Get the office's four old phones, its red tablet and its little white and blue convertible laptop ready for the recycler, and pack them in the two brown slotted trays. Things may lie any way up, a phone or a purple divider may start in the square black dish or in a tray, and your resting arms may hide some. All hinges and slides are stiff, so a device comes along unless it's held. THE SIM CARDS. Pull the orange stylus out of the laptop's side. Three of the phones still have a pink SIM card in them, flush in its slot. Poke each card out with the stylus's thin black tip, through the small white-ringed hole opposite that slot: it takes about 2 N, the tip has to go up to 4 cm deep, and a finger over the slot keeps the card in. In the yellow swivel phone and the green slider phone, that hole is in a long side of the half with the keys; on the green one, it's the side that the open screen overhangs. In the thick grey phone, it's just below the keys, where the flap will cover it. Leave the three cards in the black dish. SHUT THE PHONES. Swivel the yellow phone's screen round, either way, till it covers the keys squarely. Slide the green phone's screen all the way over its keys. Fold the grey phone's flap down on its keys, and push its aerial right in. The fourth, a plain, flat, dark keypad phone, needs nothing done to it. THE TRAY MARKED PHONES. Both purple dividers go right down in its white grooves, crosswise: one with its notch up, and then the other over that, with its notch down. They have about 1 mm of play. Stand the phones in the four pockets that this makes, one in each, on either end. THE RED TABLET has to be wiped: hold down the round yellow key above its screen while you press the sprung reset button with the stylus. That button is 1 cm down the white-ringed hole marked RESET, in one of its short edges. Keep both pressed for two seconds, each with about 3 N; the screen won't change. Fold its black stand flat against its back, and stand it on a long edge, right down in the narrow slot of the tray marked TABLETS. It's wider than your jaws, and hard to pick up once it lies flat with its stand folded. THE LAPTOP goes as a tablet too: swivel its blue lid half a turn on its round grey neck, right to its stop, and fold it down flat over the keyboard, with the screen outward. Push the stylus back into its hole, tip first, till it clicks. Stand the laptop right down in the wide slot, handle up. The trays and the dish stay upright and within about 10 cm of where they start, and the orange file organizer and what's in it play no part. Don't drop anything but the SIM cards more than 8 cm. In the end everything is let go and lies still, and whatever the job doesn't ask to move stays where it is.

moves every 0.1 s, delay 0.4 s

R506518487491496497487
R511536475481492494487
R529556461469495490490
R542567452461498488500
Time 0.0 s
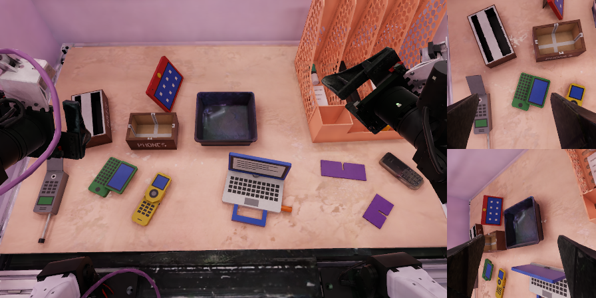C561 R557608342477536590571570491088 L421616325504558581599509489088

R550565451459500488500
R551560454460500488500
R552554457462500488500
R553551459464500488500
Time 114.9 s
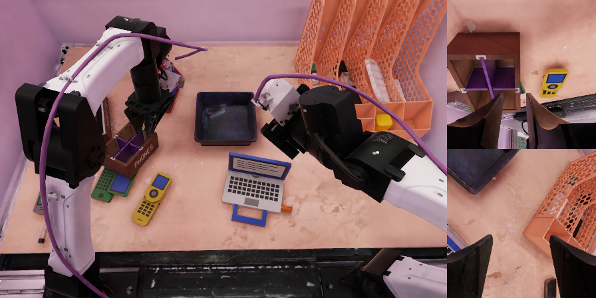C561 R541628337478559578569453555068 L449654346493599487590500456028

R560500482481528524500 L500503497
R549500490487523518500
R523503493491512512500
R505501495494504508500
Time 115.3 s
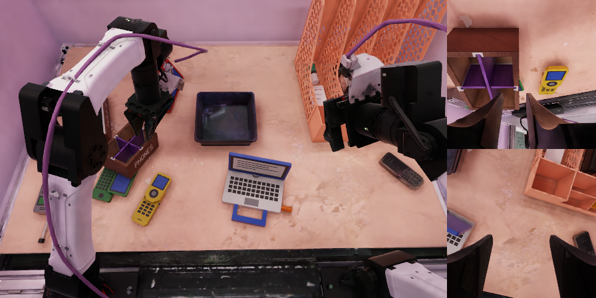C561 R563627333486571568594488532068 L449654345492598484590500457028

R495498496497499505500
R495496496498499504500
R496497497499499503500
R497497497
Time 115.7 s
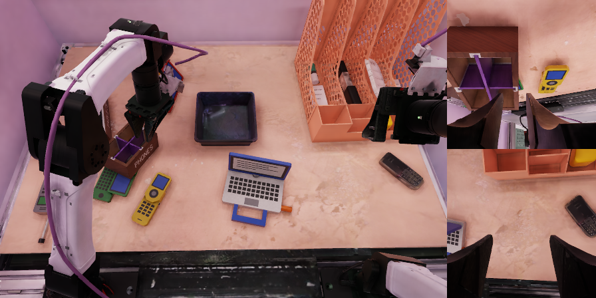C561 R584627330493579561600509500068 L448655344492598481590500457028

R497498498
R498498499
hold
hold
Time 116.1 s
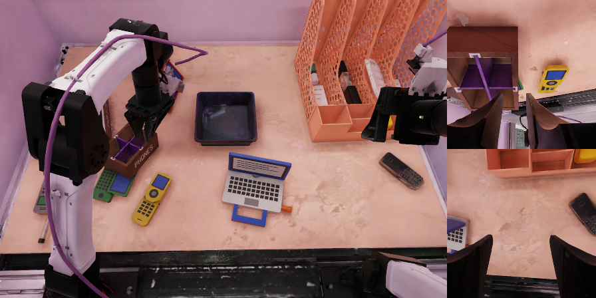C561 R584627330490579560599512501068 L449655344492598481590499457028

hold
hold
hold
hold
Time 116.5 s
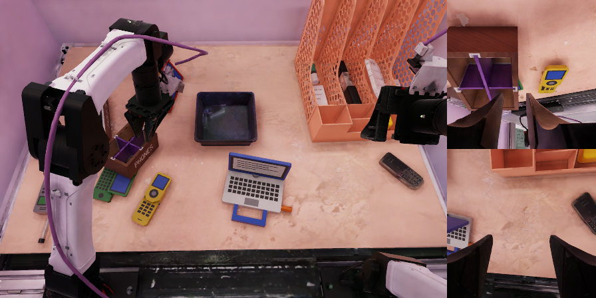C561 R583626329489580560599513501068 L449655344492598481590499457028

L499508499
L499515498500500501500
L498519497
L498517498
L498515501
L498512502503500500500
L499506503504500500500
L499505503504500500500
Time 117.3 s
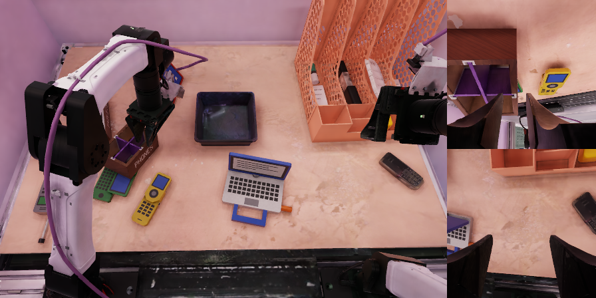C561 R583627329489580559599513501068 L448658342491597479590499457028

L499505502504500500500
L498505501503500500500
L498504502503500500500
L498500503504500500500
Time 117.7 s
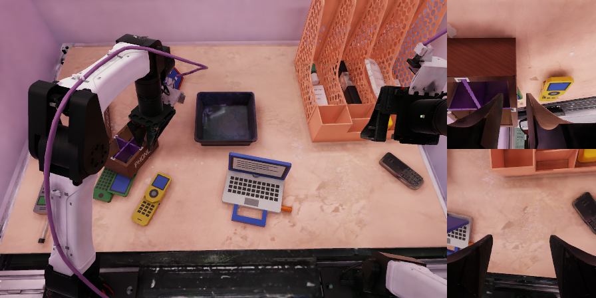C561 R583627329489580559599513501068 L448663342491597478590499457028

L499499502504500500500
L499498501503500500500
L499496502503500500500
L499494502503500500500
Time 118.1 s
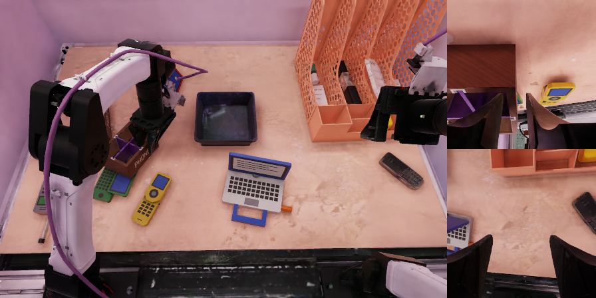C561 R583627329489580559599513501068 L448666341491597479590499457028

L499494502503500500500
L499494502503500500500
L499495501
L499498501501500501472
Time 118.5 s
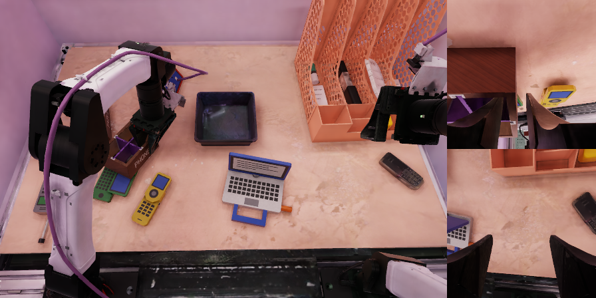C561 R583627329489580559599513501068 L448667341491597479590499457028

L499501500500500501472
L499502500500500501483
L499502499499500501493
L499502499499500501493
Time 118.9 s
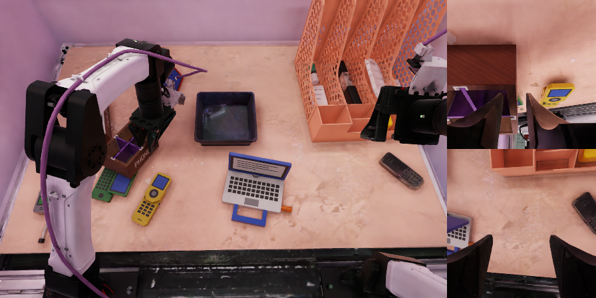C561 R583627329489580559599513501068 L448665342492598481590499457023

L499502499499500501493
L499502499
L499502499
L499502499
L499502499
L499502500
L499502499
L499502499
L499502499
L499502499
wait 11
L498489493497500501493
L496477487494500502493
L497472495497503500493
L498466503501507498493
L504468506504517496493
L510471509507527493493
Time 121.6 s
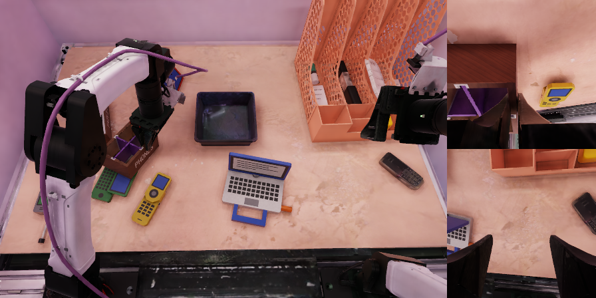C561 R583627330489580559599513501068 L448665342491598482590500457008

L512475505507533493493
L514476504508536492493
L513476504509537491493
L511471505510537490493
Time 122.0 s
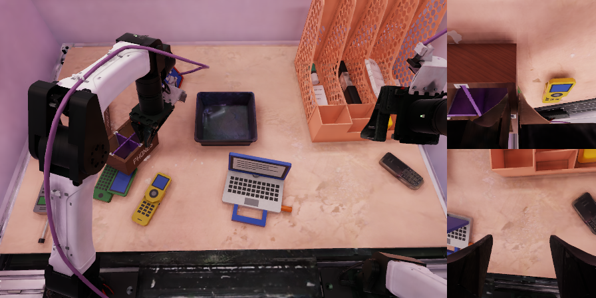C561 R583627330489580559599513501068 L448663343491598481587499451008

L513471509511537488493
L515472510512537487493
L514472510512537487493
L513472511512537487493
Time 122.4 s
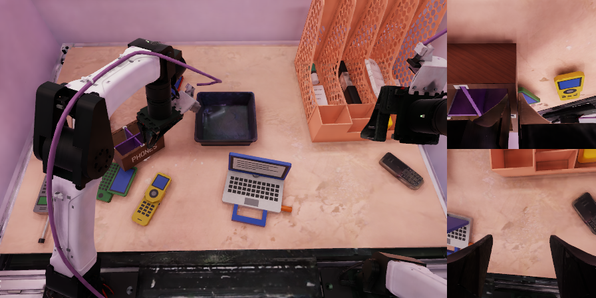C561 R583627330489580559599513501068 L450664343488598482571496430008

L513472512512535487493
L512472513513533487493
L514474518515528487493
L515476523517523487493
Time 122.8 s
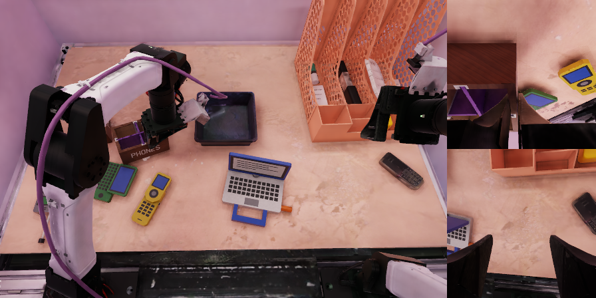C561 R583627330489580559599513501068 L453664342491599487541492409008

L512485517513516490493
L509493508509511492493
L508491505507507493493
L508490505506505494493
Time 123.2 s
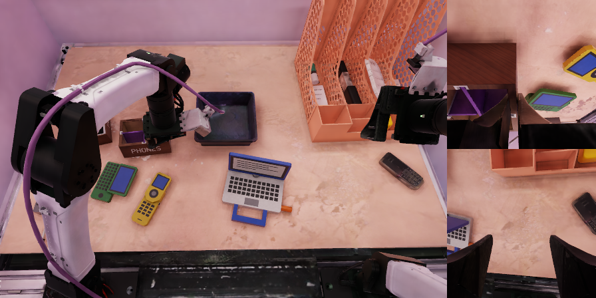C561 R583627330489580559599513501068 L453665343494599491514492401008

L509489505505504494493
L509489505505504494493
L509489505505504494493
L509489505505504494493
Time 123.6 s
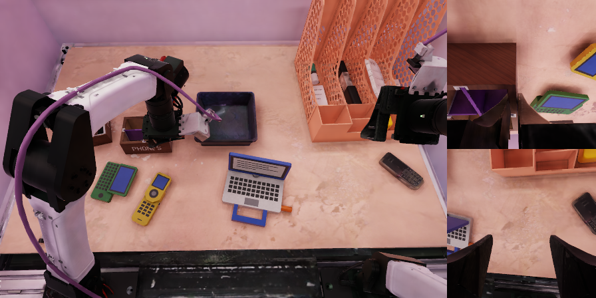C561 R583627330489580559599513501068 L453666344495600495506495400008

L509489505505504494493
L510489505505503494493
L509489505504502494493
L508490505504500495493
L505491505504499497493
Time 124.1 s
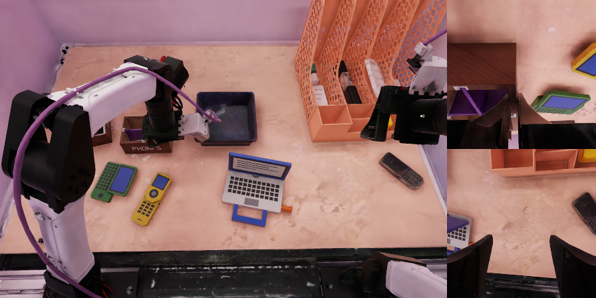C561 R583627330489580559599513501068 L453666344495600495504495400008

L500493505503499500493
L497495504502498502493
L495496504502498503493
L495497504502498503493
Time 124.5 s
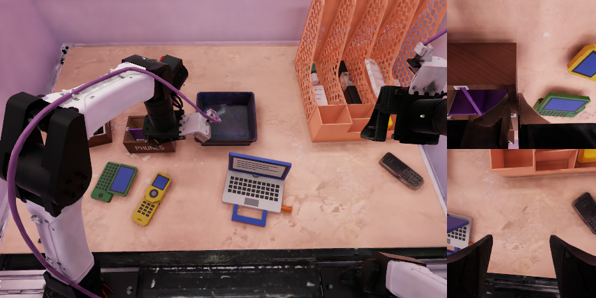C561 R583627330489580559599513501068 L456664343501600496500496400008

L495497504502498502493
L496497504502498502493
L498497503
L500497503
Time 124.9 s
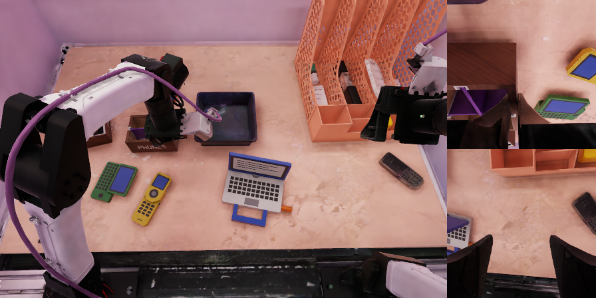C561 R583627329489580559599513501068 L457664344503600497500497400008

L500497503
L500498502
hold
hold
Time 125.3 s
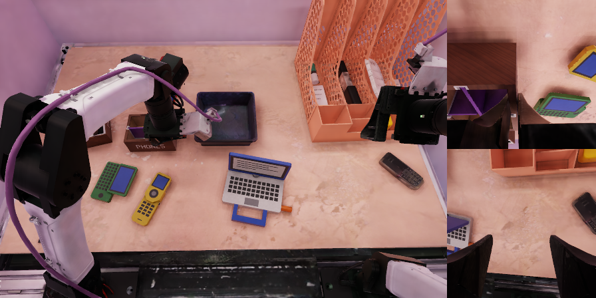C561 R583627329489580559599513501068 L456664344501600498501498400008

hold
L499503501501500502493
L499507503502500504493
L499510501501500505493
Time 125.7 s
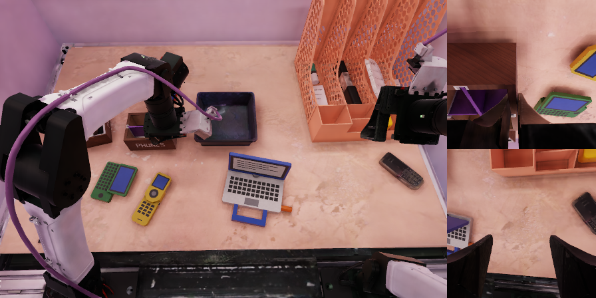C561 R583627329489580559599513501068 L456663345501600499502499400008

L500514499500501505493
L500514497498501504493
L499514496497501503493
L497514496497500503493
L496514496497500503493
L497514496497500503493
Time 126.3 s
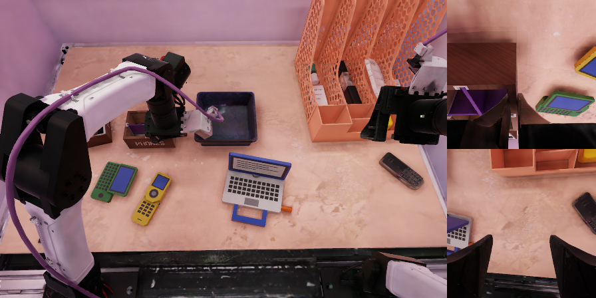C561 R583627329489580559599513501068 L456663346498600502502502400008

L497514496496500502493
L497514495496500502517
L497514495496500502517
L498513494496500502515
L500514491494500500500
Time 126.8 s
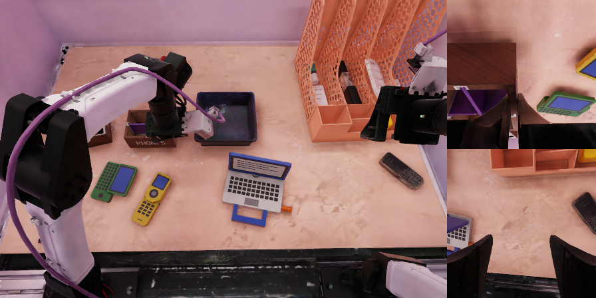C561 R583627329489580559599513501068 L456663346497600503502503400008

L501513491494500499500
L502510492495500499500
L503505494497500498500
L500493489495500499500
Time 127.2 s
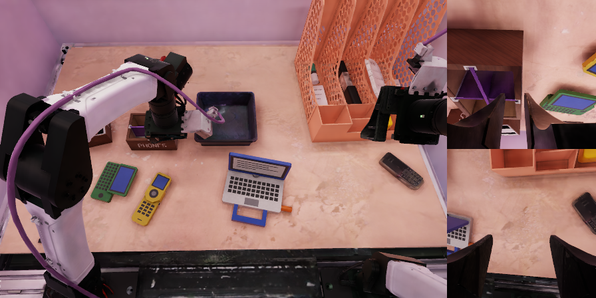C561 R583627329489580559599513501068 L455663347494600505502505400024

L496484483492500501500
L496471484493497502500
L497458488496493501500
L496452492501481499500
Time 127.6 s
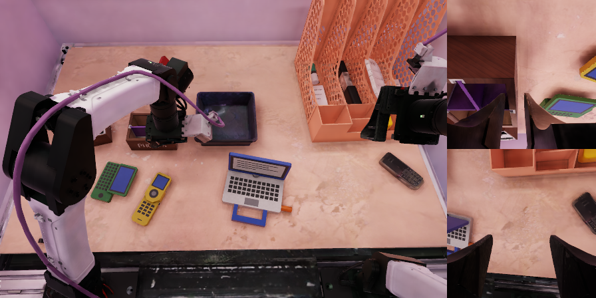C561 R583627329489580559599513501068 L455666346494600501502501400024

L495453495505471497500
L489461491507460496500
L483465489508452495500
L476473489509446495540
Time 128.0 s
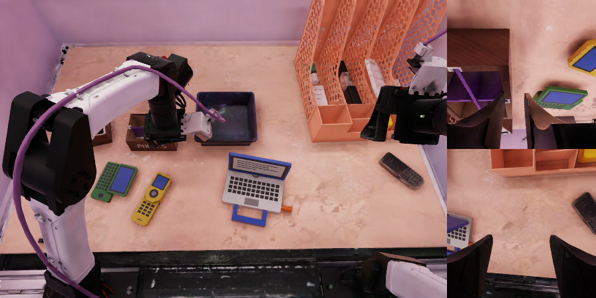C561 R583627329489580559599513501068 L454662343493600496505497400024

L472483488509444494540
L472495487508444495540
L475503489508445495516
L475508489508449495511
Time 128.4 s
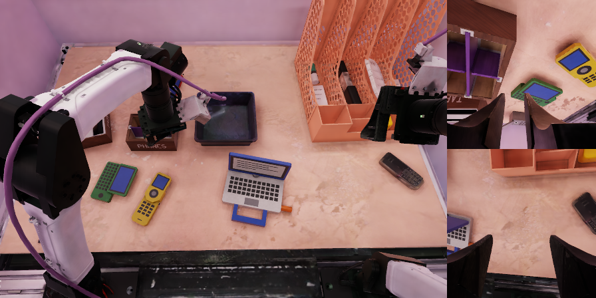C561 R583627329489580559599513501068 L453655341496600499538500407029

L473512488507452496500
L475510486505463498500
L479508486503472499500
L488501494504484499500
